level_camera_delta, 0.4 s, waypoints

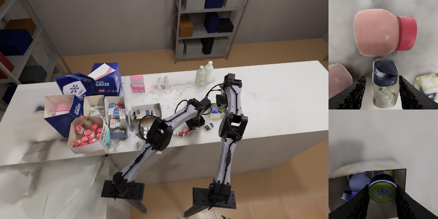R 375 897 647, 10 98 15, 99 -9 -9, 38. L 193 945 518, 13 99 5, 92 -14 37, 50. Camera 967, 1 82 57, 100 -1 0

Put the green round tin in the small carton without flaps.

R498507499498500500515 L504499502502501498478
